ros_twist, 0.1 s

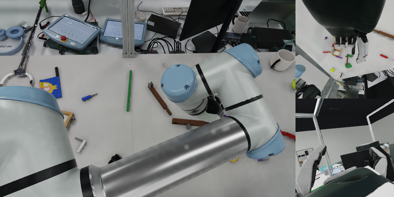R 778 -808 400, 60 69 40, 80 -53 -28, 94, tips 37 78 213, 34 189 206, 11 102 144, -14 105 142, -31 108 141. L 593 -304 226, 82 -56 -10, -34 -34 -88, 41, tips -31 92 214, -33 148 214, -15 98 148, 10 103 143, 26 109 140. Camera 189 -13 804, 52 -6 -85, -5 -100 4

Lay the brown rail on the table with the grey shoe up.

right_twist: {linear: {x: 0.000, y: 0.000, z: 0.000}, angular: {x: 0.00, y: 0.00, z: 0.00}}
right_gripper: {position: 0.094}
right_thumb: {thumb_x: 0.000, thumb_y: 0.000, thumb_z: 0.000}
right_index: {index_x: 0.000, index_y: 0.000, index_z: 0.000}
right_middle: {middle_x: 0.000, middle_y: 0.000, middle_z: 0.000}
right_ring: {ring_x: 0.000, ring_y: 0.000, ring_z: 0.000}
right_little: {little_x: 0.000, little_y: 0.000, little_z: 0.000}
left_twist: {linear: {x: 0.111, y: 0.108, z: -0.056}, angular: {x: -0.28, y: 0.27, z: 0.66}}
left_gripper: {position: 0.032}
left_thumb: {thumb_x: 0.000, thumb_y: 0.000, thumb_z: 0.000}
left_index: {index_x: 0.000, index_y: 0.000, index_z: 0.000}
left_middle: {middle_x: 0.000, middle_y: 0.000, middle_z: 0.000}
left_ring: {ring_x: 0.000, ring_y: 0.000, ring_z: 0.000}
left_little: {little_x: 0.000, little_y: 0.000, little_z: 0.000}
